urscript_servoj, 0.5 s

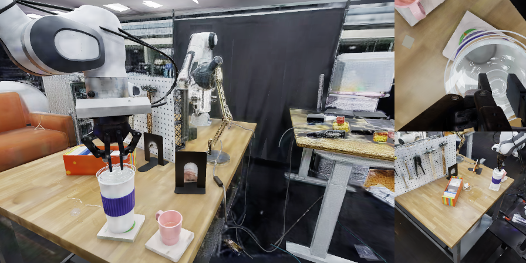R joints 10 -9 -22 -149 -6 140 -61, 418 -90 204, -2 -2 -100, -80 61 0, 22. Camera 120 -478 438, 84 45 -30, 47 -88 3
servoj([0.1734, -0.1528, -0.3838, -2.6041, -0.1109, 2.4468, -1.0683])
rq_move(191)

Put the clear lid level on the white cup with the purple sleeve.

servoj([0.1733, -0.1662, -0.3849, -2.6053, -0.0790, 2.4535, -1.1176])
rq_move(255)
